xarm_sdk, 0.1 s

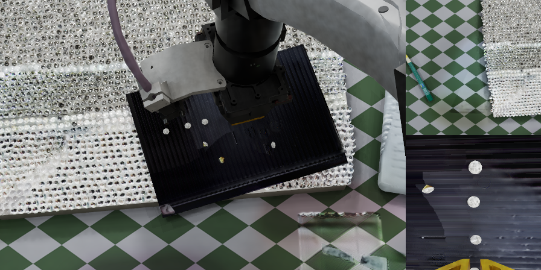R 313 -20 56, -6 4 -100, 96 29 -5, 5. L 267 279 318, 46 2 -89, 2 -100 -1, 94. Camera 8 5 718, 38 1 -93, 0 -100 -1
right.set_servo_cartesian([312.8, -19.8, 55.7, -177.4, -3.4, 106.8])
right.set_gripper_position(43)
left.set_servo_cartesian([266.6, 278.5, 318.0, -179.5, -27.3, 1.1])
left.set_gripper_position(850)

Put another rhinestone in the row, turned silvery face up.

right.set_servo_cartesian([322.1, -20.6, 75.1, -178.9, -16.5, 107.1])
right.set_gripper_position(7)
left.set_servo_cartesian([266.6, 278.5, 318.1, -179.5, -27.4, 1.1])
